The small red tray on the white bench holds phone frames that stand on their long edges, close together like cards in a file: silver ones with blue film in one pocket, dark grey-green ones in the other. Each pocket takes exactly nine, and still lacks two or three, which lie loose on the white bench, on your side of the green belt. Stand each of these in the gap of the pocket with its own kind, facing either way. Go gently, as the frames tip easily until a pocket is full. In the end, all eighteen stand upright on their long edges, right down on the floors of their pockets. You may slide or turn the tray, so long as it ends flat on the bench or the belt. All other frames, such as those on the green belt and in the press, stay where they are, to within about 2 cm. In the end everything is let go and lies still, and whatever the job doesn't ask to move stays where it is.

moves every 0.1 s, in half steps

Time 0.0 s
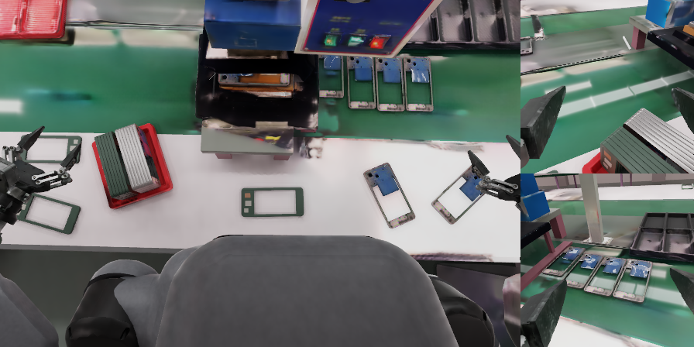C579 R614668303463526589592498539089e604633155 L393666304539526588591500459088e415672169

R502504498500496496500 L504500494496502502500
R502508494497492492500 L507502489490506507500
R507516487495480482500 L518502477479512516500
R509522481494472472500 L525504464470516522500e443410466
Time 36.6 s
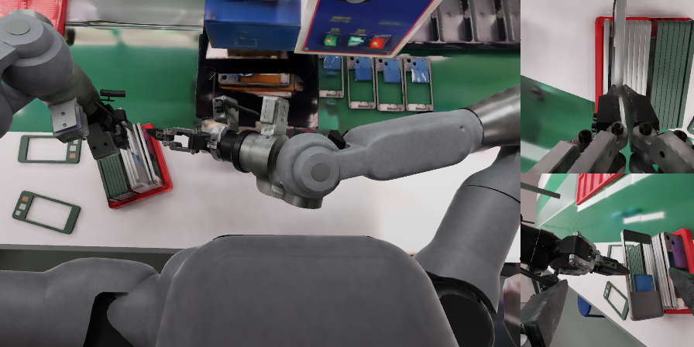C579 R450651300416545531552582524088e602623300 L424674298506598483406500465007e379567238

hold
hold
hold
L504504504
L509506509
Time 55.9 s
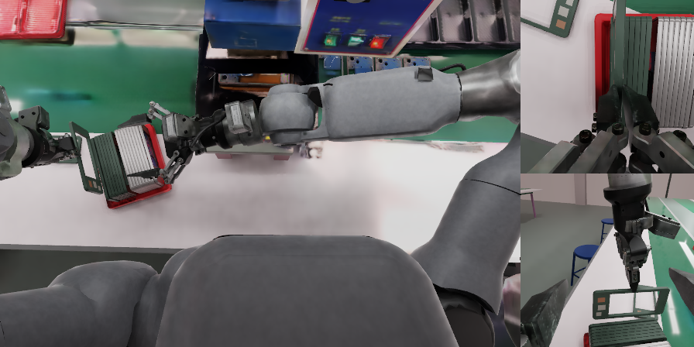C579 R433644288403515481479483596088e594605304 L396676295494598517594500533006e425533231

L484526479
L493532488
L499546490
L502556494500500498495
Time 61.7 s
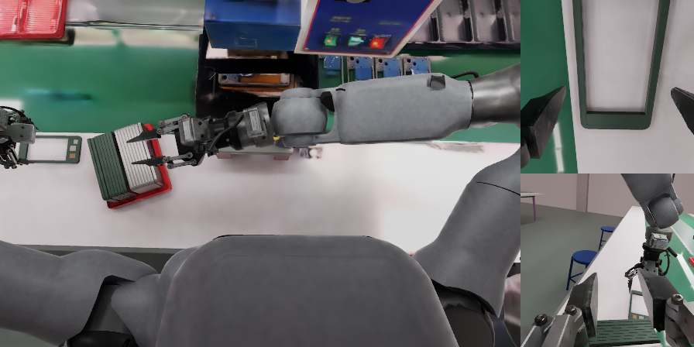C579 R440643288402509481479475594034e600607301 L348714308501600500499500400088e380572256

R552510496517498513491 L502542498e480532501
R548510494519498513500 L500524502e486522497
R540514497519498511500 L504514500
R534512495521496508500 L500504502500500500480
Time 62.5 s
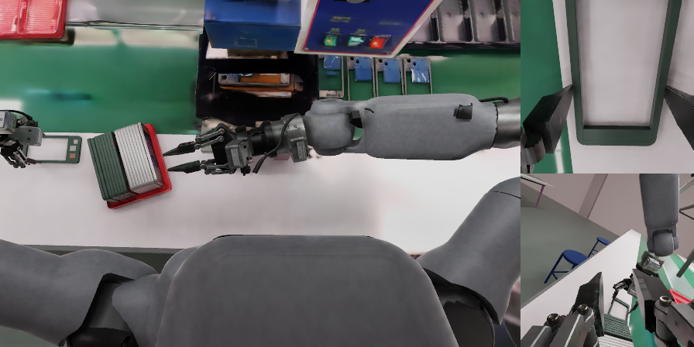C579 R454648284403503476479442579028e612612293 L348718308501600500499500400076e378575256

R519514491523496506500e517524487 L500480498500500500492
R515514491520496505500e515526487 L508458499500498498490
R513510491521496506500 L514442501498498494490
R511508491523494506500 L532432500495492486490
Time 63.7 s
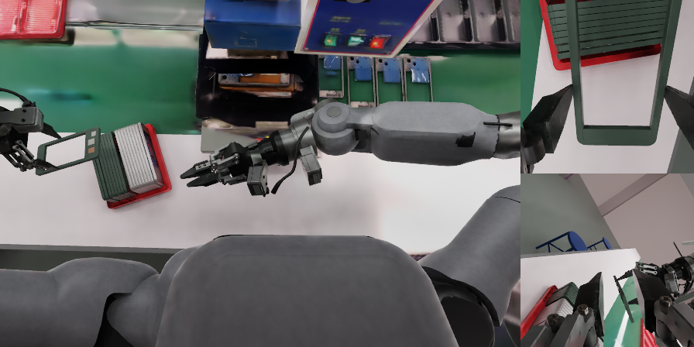C579 R460657278406509466478409536028e616618290 L388677295529594484517478404076e392553239

R500504496512498501500 L612448438486498497490
R500502498506498502500e494486504 L611452432486500501490
Re494484506 L613454429486500503490
L613460425486500503490
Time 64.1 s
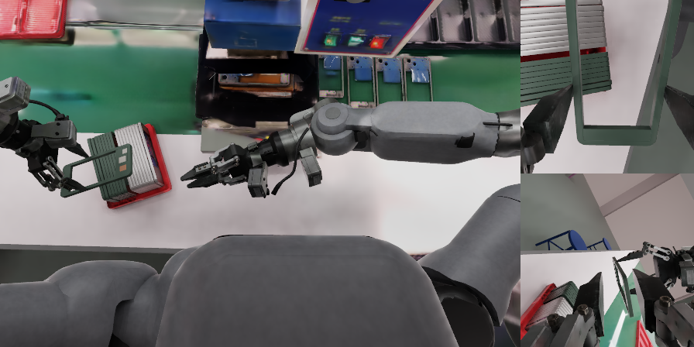C579 R460657277407510466478408532028e615617290 L410667282529593475520469407076e404543231

L611464424486502505490
L595470433488502507490
L580476442490502507490
L551486462492502505490
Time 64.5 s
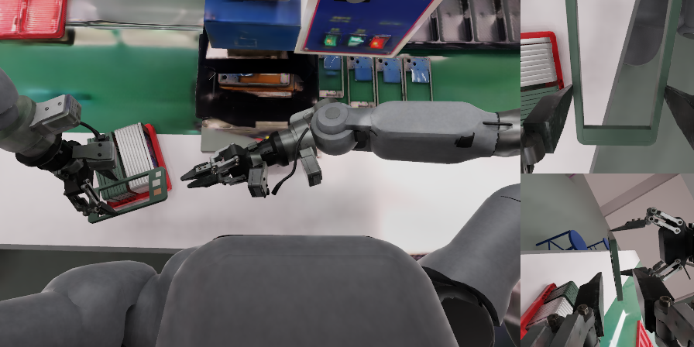C579 R460657277407510466478408532028e615617290 L428662270524592468522463410076e416536224

L528492478
L511496491e501500492
L504498496
hold
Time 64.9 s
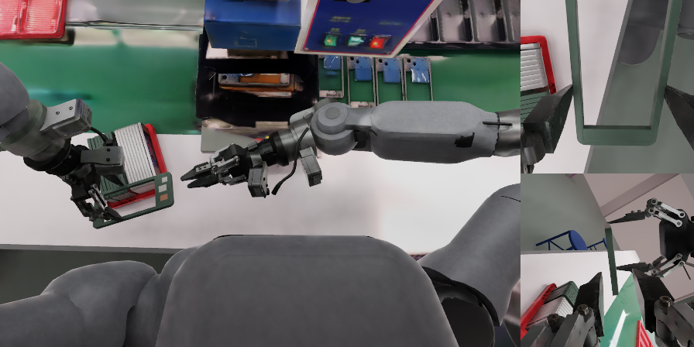C579 R460657277407510466478408532028e615617291 L430661268524591467522462410076e418536223

hold
hold
R490502497
R477504492
R461506485
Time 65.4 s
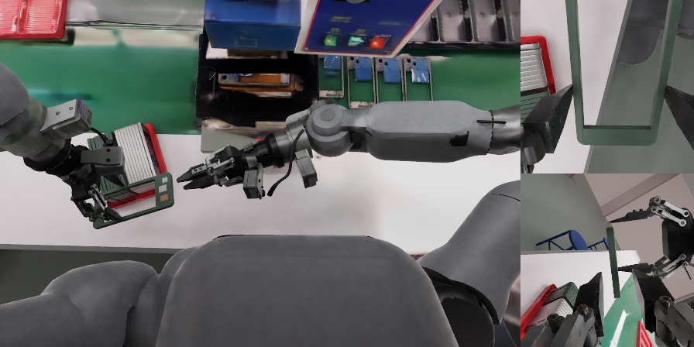C579 R457658276407510466478408532028e613617292 L430661268524591467522462410076e418536223

R451506482
R463504485500500500489
R481500491500500500489
R494498496500500500475e490488507 Le510496505
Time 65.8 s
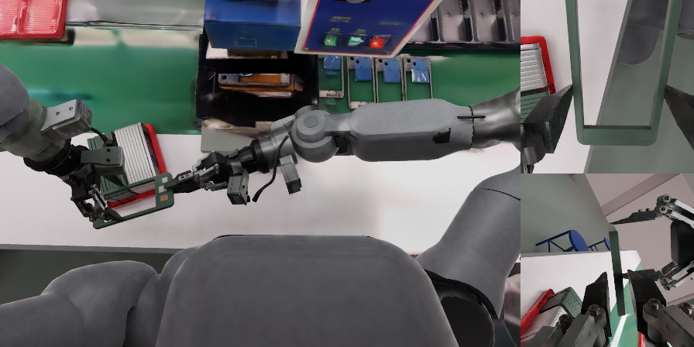C579 R451659274407510466478408532015e607619297 L430661268524591467521462410076e418536223

R498498498500500502480e494488504 Le510496505
R500502500502500500490
R500500500500500500494
R500500500500500500494
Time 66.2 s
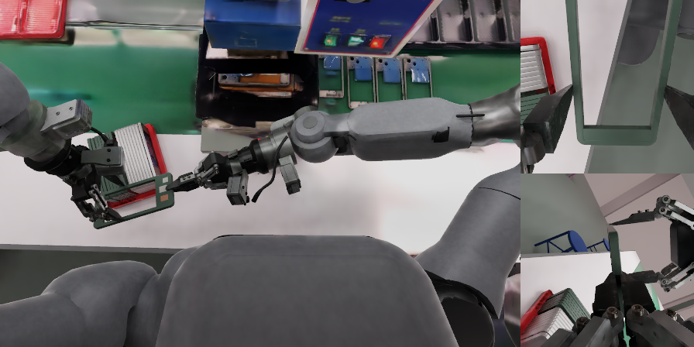C579 R451659274407510466478408532007e606617297 L430661268524591467521462410076e419535223

R500500500500500500494
L500502500500500500514
L500502500500500500513
L500500500500500500511
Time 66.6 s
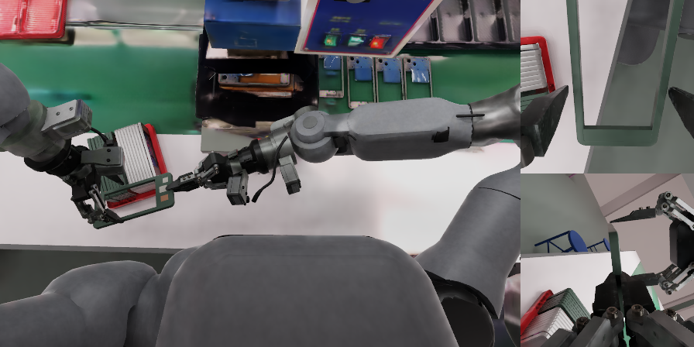C579 R451659274407510466478408532007e606617297 L430661268524591467522462410086e419535223

hold
hold
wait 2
L497480508
L491458515
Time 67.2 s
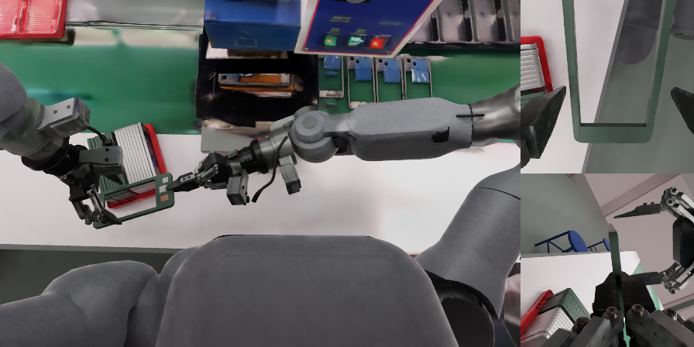C579 R451659274407510466478408532007e606617297 L430658268524591466521461411088e420535223

L484440529
R500500500502500500494 L482430533
R500500500523498508494 L492450527506498500500
R500500502543496515494 L503474518506496498500
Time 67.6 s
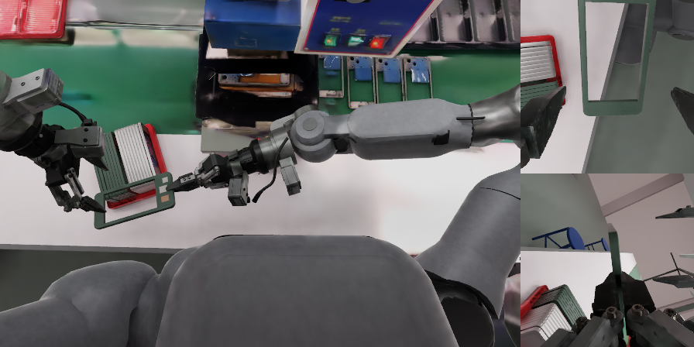C579 R451659274407511465482404520007e607618297 L428648272525591468522462410088e422535219

R498498502566494523494e500500500 L511482509504496496460
R498496502585490532494e498498500 L511480509506494496460
R500498498591488531494 L511480509506494496460
R500500502591490531494 L511480509506494496468
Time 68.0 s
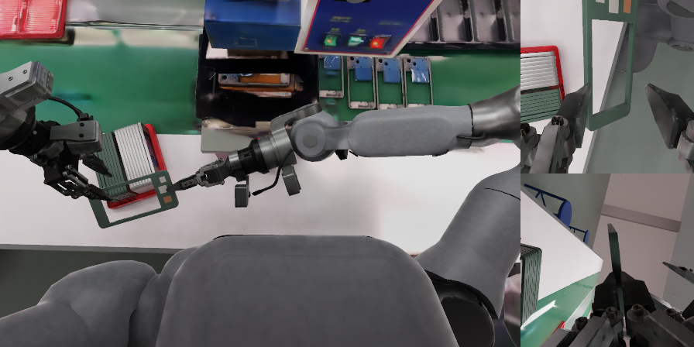C579 R451659274407512466504410457007e607618297 L431644274530591471524464410043e422535216

R500496500591490533494 L511480509506494496480
R500496500591490533494 L511478509506494496490
R500498498578490528494 L511480509506494496500e490508475
R500500498566492523494 L511482509506494496500e488508475
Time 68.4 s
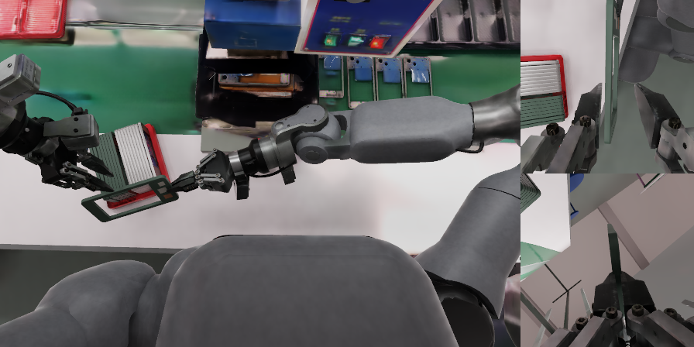C579 R451658274407512466526457413007e606617297 L433640275534591476527466410029e421536212

R500502498537496513494 L509486507506496498500
R500502498512498505494e494488504 L506488506504498498500
Re494488504 L504492504
L502496502
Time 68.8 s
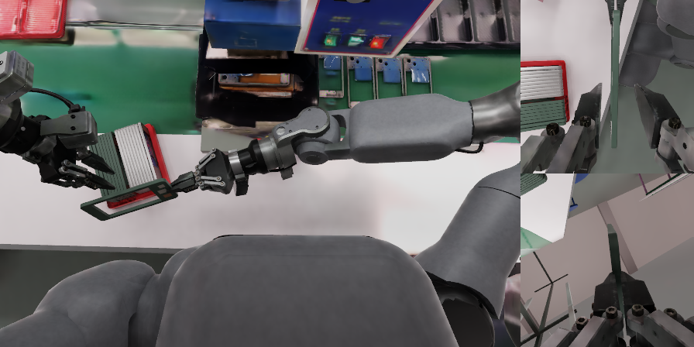C579 R451658274407512466529469409007e606615298 L434638276535591478527468409029e421537210

hold
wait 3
L500512498
L499522492
L501544480
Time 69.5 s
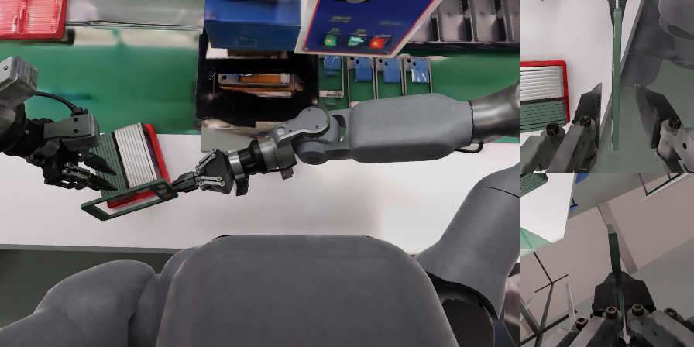C579 R451658274407512466529469409007e605615298 L434641275535591479528468409029e420537209

L502562474
L504552474498500500489
L505536480498500500489
L501518490498500500474
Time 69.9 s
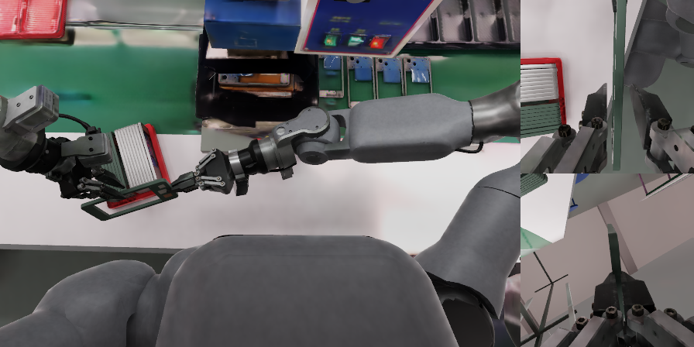C579 R451658274407512466529469409007e605615298 L434650272535591479528468409016e418537209

L502506494498500498480
L500502498500500500489
L500500500500500500495
L500500500500500500495
L500500500500500500495
R500500502500500500523 L500500500
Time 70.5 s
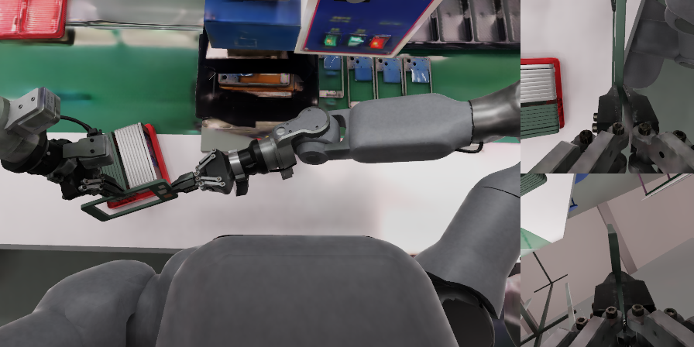C579 R451658274407512466529469409008e605615298 L434650271535591478528468409006e418537210

R500500502500500500523
R500500500500500500519
R500500500500500500506
hold
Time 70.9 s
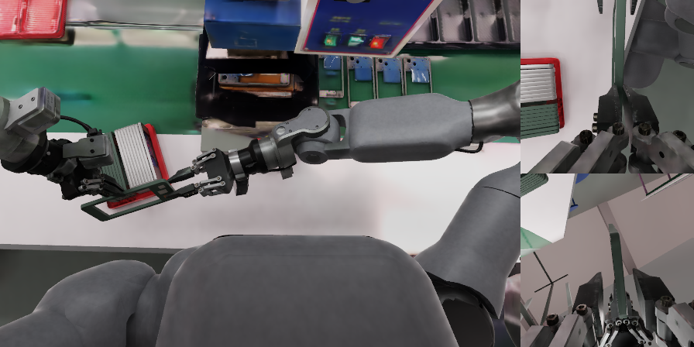C579 R451658274407512466529469409029e606615298 L434650271535591478528468409006e418537210

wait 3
R521498506
R543494513
R552496520 L496502500500498500495
R552496520 L494504502500494502495
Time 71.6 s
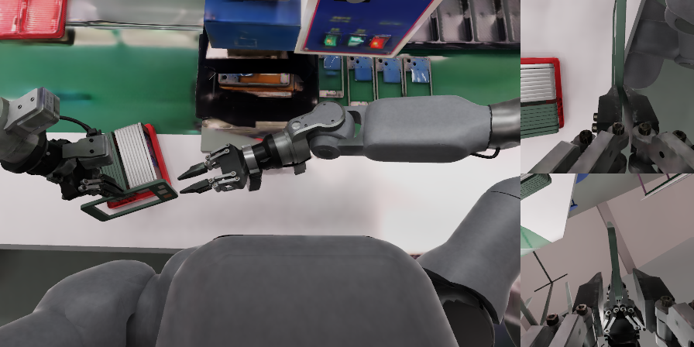C579 R458657277407511466529469410029e612613293 L434650271535591479529468410006e418537210

R531498514 L483512511502480504495
R510500505 L473518518502468506495
L464524523503456510495
L458528527503448512495
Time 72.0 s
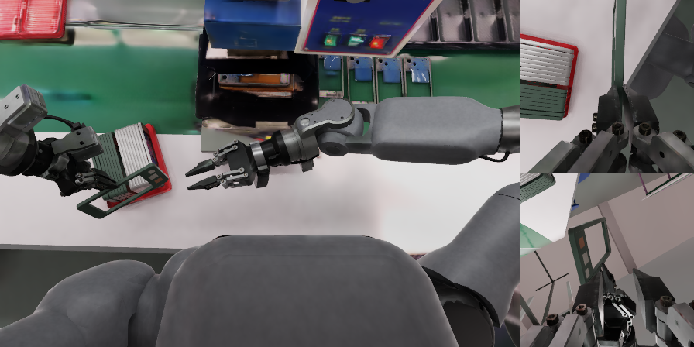C579 R461657278406512467529469409029e614613291 L428654276534594491553473420006e421537209

R502500498500500500540 L454530525501444512495
R502500498500500500540 L454532525501444512495e498502494
R500500500500500500540 L452532526503444514495e498502496
R500500500500500500529 L456532525503444512495
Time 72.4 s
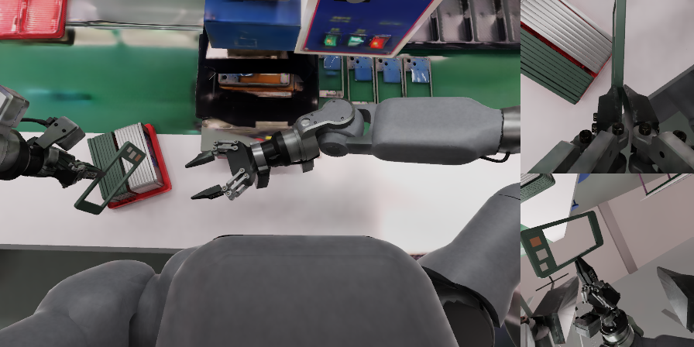C579 R461657278406512467529469409075e615613291 L418661283526596506584481449006e422536210

R500500500500500500518 L454532524501444512495
R500500500500500500508 L454532524501446512495
L453532522503446512495e533482546
L453534522501444512495e538482557
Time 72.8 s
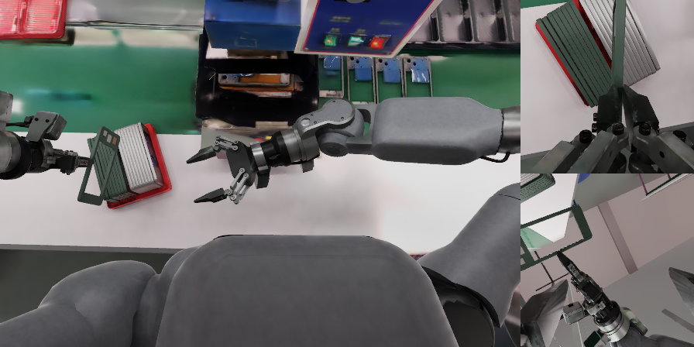C579 R461657278406512467529469409088e615613291 L408667290512598518599490488006e427533217

L453536520499444514495
L455534519501448514495
L463528517501456510495
L469524512499464508495
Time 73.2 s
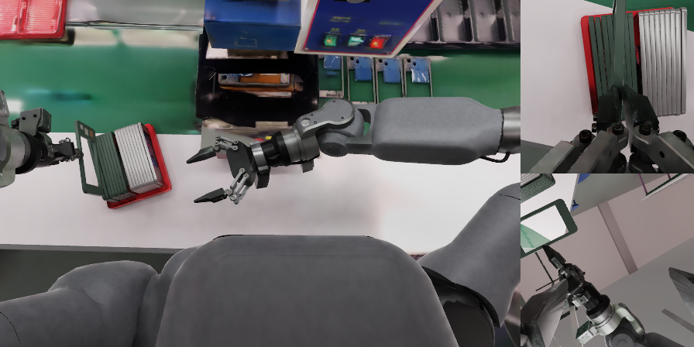C579 R461657278406512467529469409088e615613291 L399673295497598521597497526006e431532228

L481516509498478506495e481504513
L488508505500490504495e467506488
L500502506
hold
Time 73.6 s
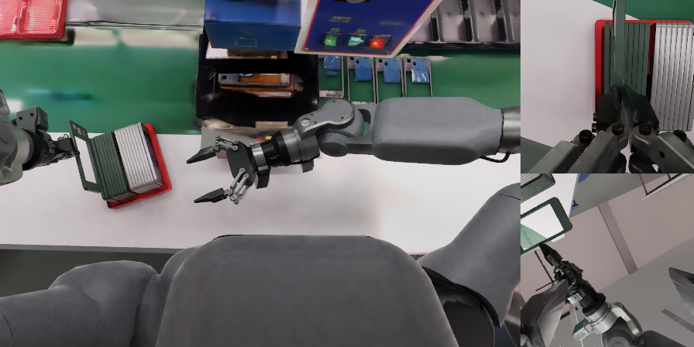C579 R461657278406512467529469409088e615613291 L396674296493598521594500533006e429532229

hold
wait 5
L496504494
L491506491
L483512481
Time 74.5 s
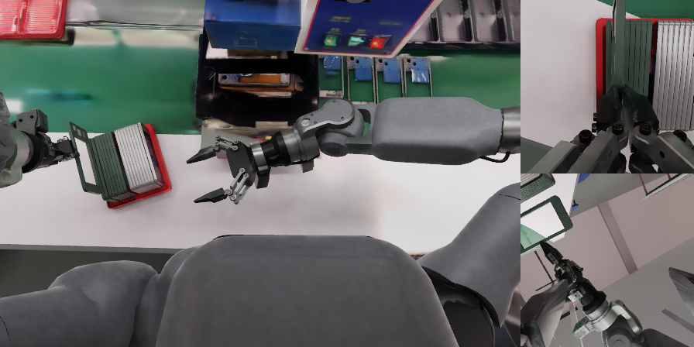C579 R461657278406512467529469409088e615613291 L395675295493598521594500533006e427533229

L476516478e464510481
L483522481e461512489
L491526489
L498540494
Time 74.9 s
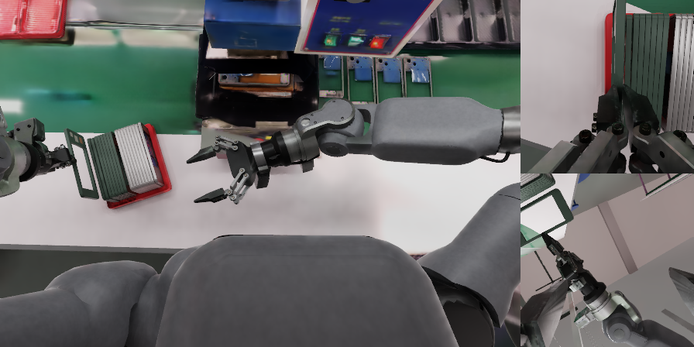C579 R461657278406512467529469409088e615613291 L392680292493597521594500533006e421535228

L502554496
L508556495
L510550497
L510540497
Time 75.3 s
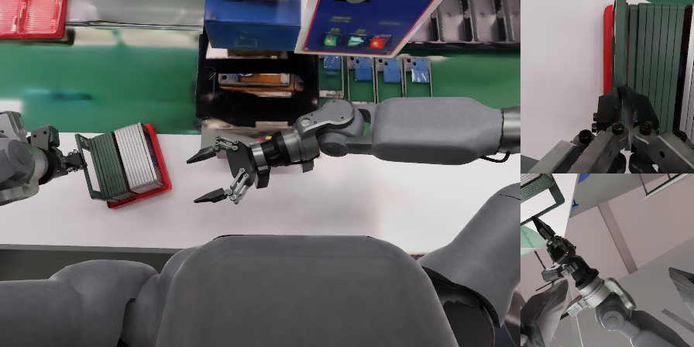C579 R461657278406512467529469409088e615613291 L393690292493597521594500533006e413538235

L508532497e463520513
L504526498e464518505
L504520500
L502516500
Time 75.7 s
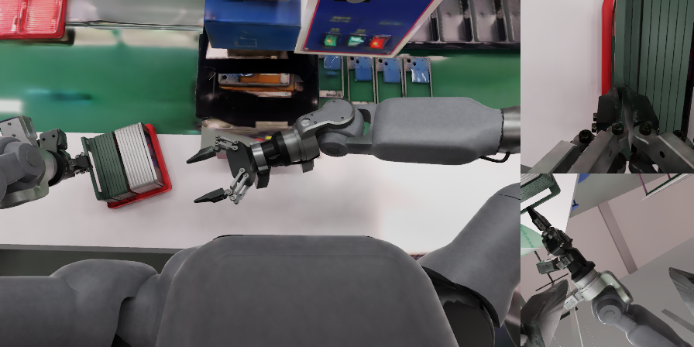C579 R461657278406512467529469409088e615613291 L394695292493598521594500533006e407541237

L502512500
L500510498
L498508498e484510495
L498504498498500500514e485508493
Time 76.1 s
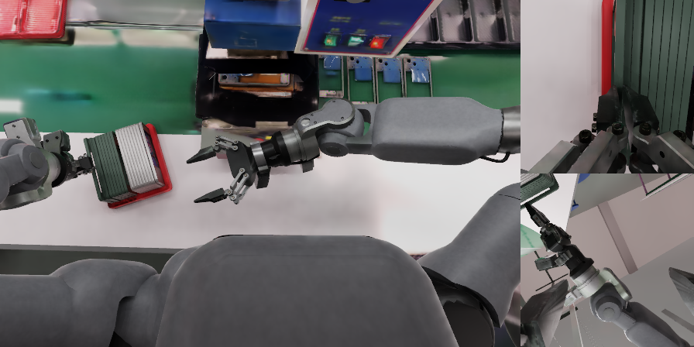C579 R461657278406512467529469409088e615613291 L394697292493598520594500533007e405543238

L498500500500500500507
L498500502500500500505
hold
hold
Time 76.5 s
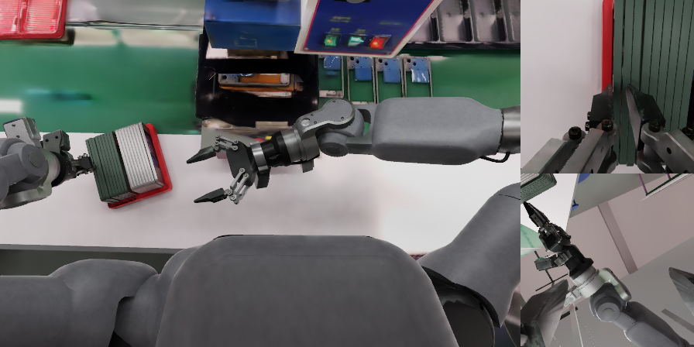C579 R461657278406512467529469409088e615613291 L394697292493598520594500533014e404543237

hold
L498496500
L498492500
L496488502500500500487
L496488500500500500487
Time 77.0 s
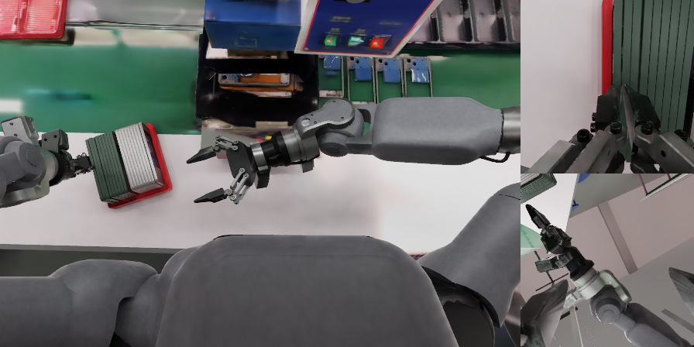C579 R461657278406512467529469409088e615613291 L394696292493598520594500533004e405543237

L496498500502500500493
L498508500
L500514500
L500518498e474516502
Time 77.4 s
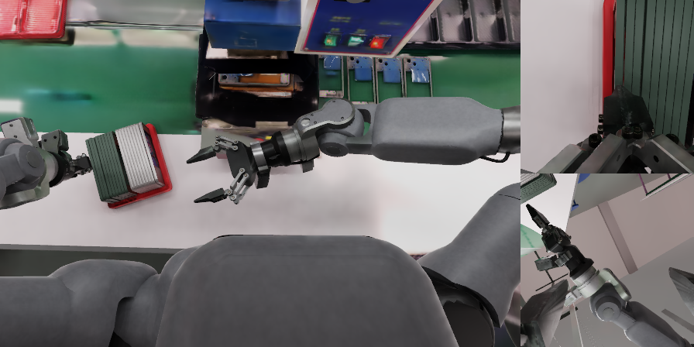C579 R461657278406512467529469409088e615613291 L393697292493598520594499533000e404543237

L500512498e480514495
hold
L500482502
L500466502
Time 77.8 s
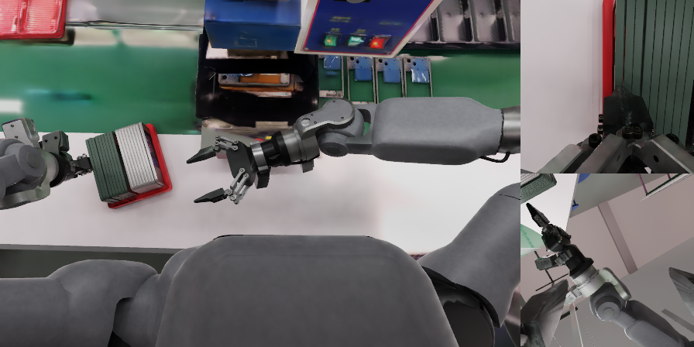C579 R461657278406512467529469409088e615613291 L394696292494598521594499533000e403544235

L503456510500498502540
L509454517500498502540
L521456535500502500540e517490481
L528460548500502500540e512494493
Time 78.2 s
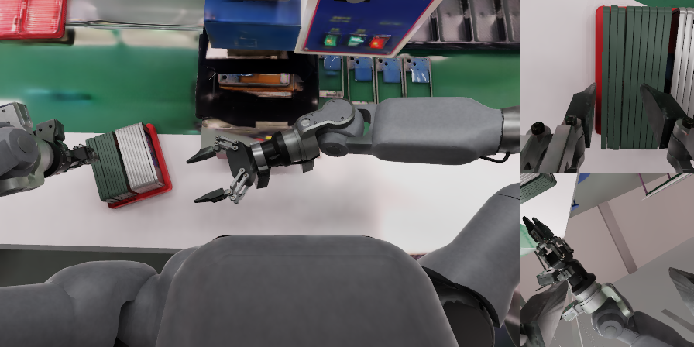C579 R461657278406512467529469409088e615613291 L397688296494598519594500534044e409540231

L524466548502502502540
L517474537502502502538
L509486519500500500523
L503494508500500500511
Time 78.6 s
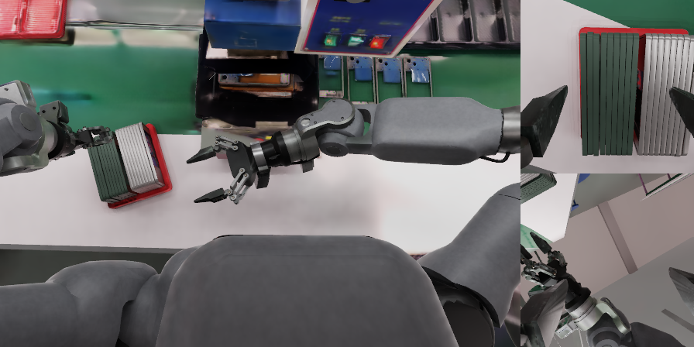C579 R461657278406512467529469409088e615613291 L400683302494598520594499534087e411539232

hold
hold
hold
hold
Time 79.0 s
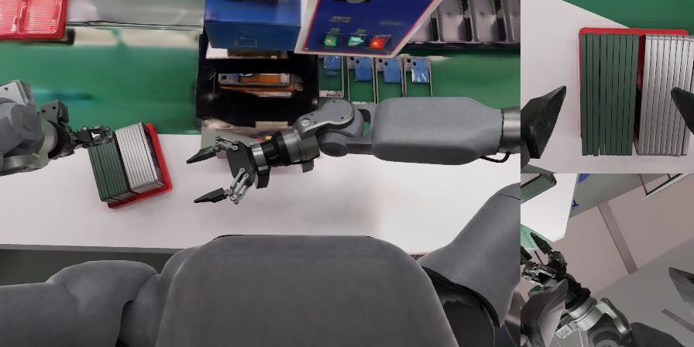C579 R461657278406512467529469409088e615613291 L400683302493598520594499534088e411539232

hold
hold
hold
hold
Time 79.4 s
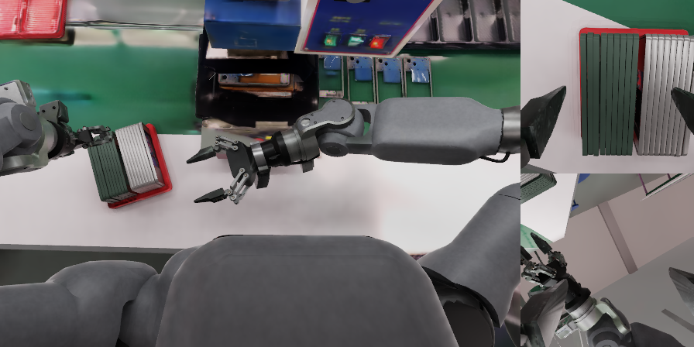C579 R461657278406512467529469409088e615613291 L400683302493598520594499534088e411539232

hold
hold
hold
hold
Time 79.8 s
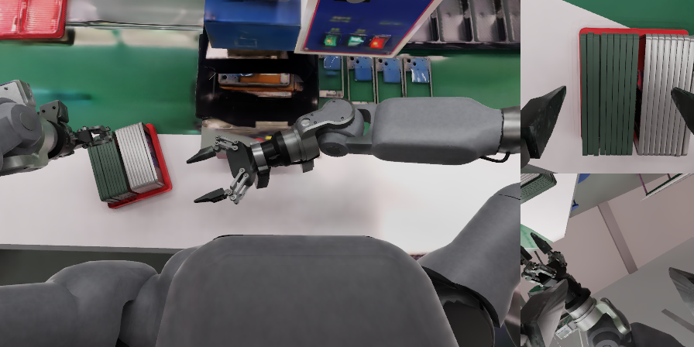C579 R461657278406512467529469409088e615613291 L400683302493598520594499534088e411539232

done
